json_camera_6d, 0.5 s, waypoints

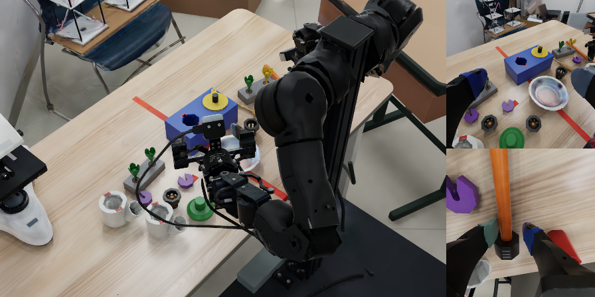R 221 -142 1602, 3 69 72, 88 -36 31, 29. L -32 -37 1224, -19 -58 79, 98 -16 12, 100. Camera 1126, 0 -67 -74
{"right": {"position": [0.221, -0.142, 1.602], "rotation": [-0.478, -0.625, 0.617, 0.878, -0.361, 0.315], "gripper": 0.029}, "left": {"position": [-0.032, -0.037, 1.224], "rotation": [-0.062, -0.796, -0.602, 0.979, -0.165, 0.117], "gripper": 0.100}}

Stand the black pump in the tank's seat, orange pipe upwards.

{"right": {"position": [0.219, -0.135, 1.607], "rotation": [-0.480, -0.624, 0.617, 0.877, -0.362, 0.315], "gripper": 0.000}, "left": {"position": [-0.032, -0.037, 1.224], "rotation": [-0.062, -0.796, -0.602, 0.979, -0.165, 0.117], "gripper": 0.100}}
